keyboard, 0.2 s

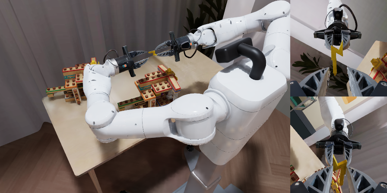R 52 584 878, -92 13 -37, -29 -86 41, 21. L -3 600 869, 85 2 53, 25 86 -44, 30. Camera 957, 0 71 70, 100 0 0

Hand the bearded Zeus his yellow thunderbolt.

R> x21 L> d4 f1 w7 i2 e5 l2
